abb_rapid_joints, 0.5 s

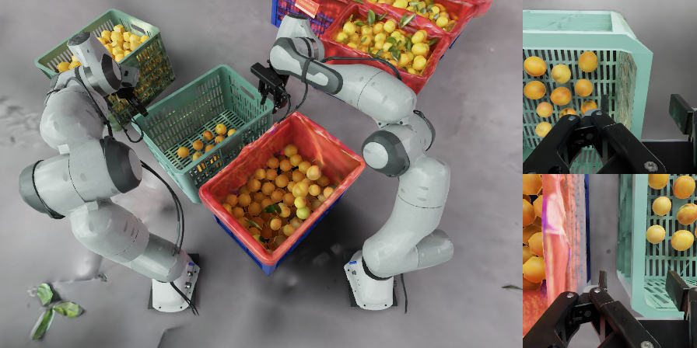R joints 8 33 29 -72 4 98 81, 568 10 323, -22 24 -94, 73 68 0, 60. L joints -23 1 40 -113 -9 117 69, 562 516 320, 10 -11 -99, 73 68 0, 62. Camera -171 46 1163, 46 -1 -89, -1 -100 0
T_ROB_R: MoveAbsJ [7.8,32.7,28.8,-72.1,4.3,97.9,80.8], vmax, fine, tool0;
T_ROB_R: g_MoveTo 60.2;
T_ROB_L: MoveAbsJ [-23.2,1.4,39.6,-113.3,-9.2,117.4,68.8], vmax, fine, tool0;
T_ROB_L: g_MoveTo 61.6;

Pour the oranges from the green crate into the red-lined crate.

T_ROB_R: MoveAbsJ [8.1,33.3,28.4,-72.2,4.5,98.8,80.9], vmax, fine, tool0;
T_ROB_R: g_MoveTo 60.9;
T_ROB_L: MoveAbsJ [-23.0,2.6,39.6,-112.5,-10.0,116.8,70.2], vmax, fine, tool0;
T_ROB_L: g_MoveTo 61.2;
